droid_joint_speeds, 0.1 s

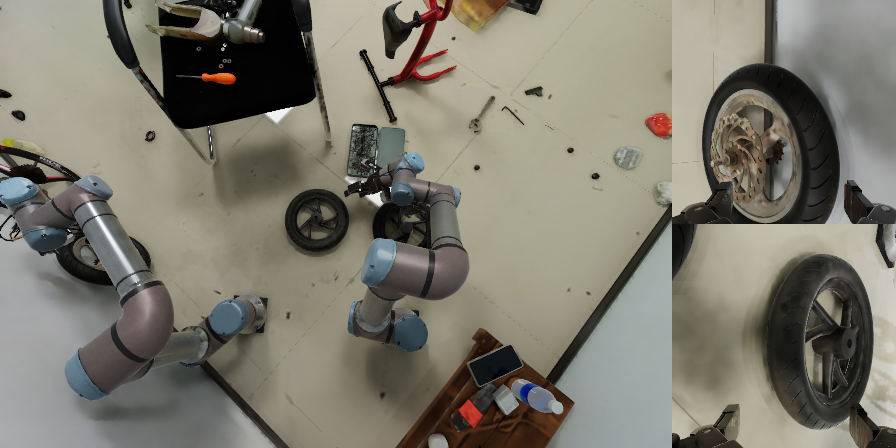R joints 80 -68 109 -106 -50 -36, 503 -79 87, -21 69 -69, -22 66 72, 87. L joints 134 -86 90 -89 -67 -10, 194 824 325, -32 24 -91, -73 55 41, 88. Camera 109 -94 1334, 21 6 -98, 8 -100 -4

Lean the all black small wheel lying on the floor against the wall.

[-0.01, -0.04, 0.06, -0.09, 0.00, 0.04, 0.00, 0.00, 0.00, 0.00, 0.00, 0.00, 0.00, 0.00]
